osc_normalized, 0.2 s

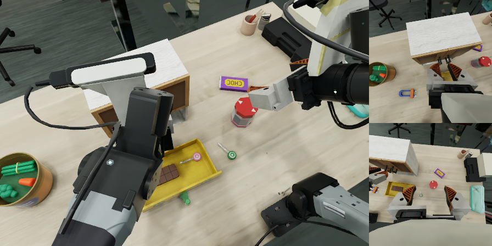R 239 -247 281, 70 6 -71, 9 -100 1, 108. L 321 27 195, 67 -18 -72, -27 -96 -1, 34. Camera 66 58 659, 41 -21 -89, -46 -89 0

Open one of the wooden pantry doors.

[0.000, 0.000, 0.000, 0.000, 0.000, 0.000, -1.00, 0.002, 0.001, 0.000, -0.004, 0.002, -0.001, 0.40]
